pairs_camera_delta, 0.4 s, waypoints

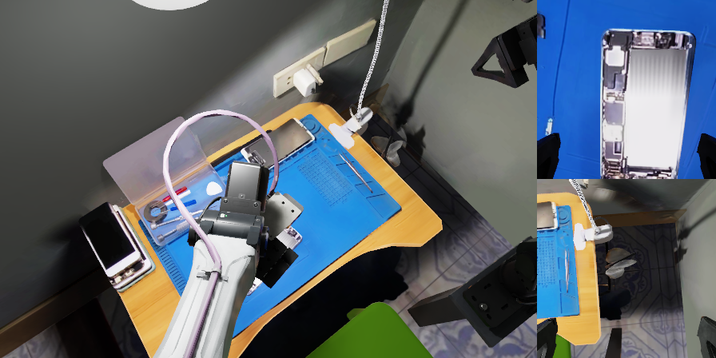R 336 -176 528, -24 0 97, 85 -48 21, 90. L -20 114 661, 11 20 97, 75 63 -22, 90. Camera 707, 0 -43 -90

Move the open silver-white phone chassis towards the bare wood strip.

L: position x=+7 y=+22 z=+34 rotation rx=-5.6 ry=+1.1 rz=+1.7
